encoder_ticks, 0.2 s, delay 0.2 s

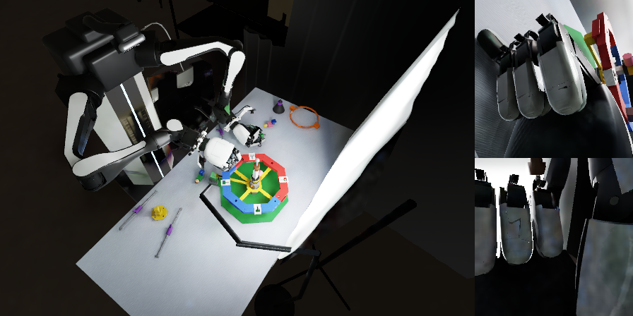R joints -7 -81 46 -85 -62 47, 427 85 206, 5 80 -60, -98 -6 -17, 25, tips 39 94 67, 40 43 72, 23 74 8, 39 72 -5, 53 72 -17. L joints 80 -69 56 -38 -78 160, 358 372 14, 36 55 -76, 84 -54 1, 37, tips 30 -103 72, 31 -41 75, 20 -74 9, 32 -73 -5, 47 -73 -20. Camera 792 -290 1024, -36 40 -84, 74 67 0
1972,1128,2572,1082,1341,2583,25,39,94,67,40,43,72,23,74,8,39,72,-5,53,72,-17,2963,1261,2680,1614,1159,3864,37,30,-103,72,31,-41,75,20,-74,9,32,-73,-5,47,-73,-20

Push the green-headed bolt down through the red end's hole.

1972,1128,2572,1082,1341,2583,31,39,93,67,40,44,72,23,74,8,39,72,-5,53,72,-17,2966,1262,2684,1617,1169,3857,0,31,-93,70,31,-51,72,20,-74,9,32,-73,-5,47,-73,-20
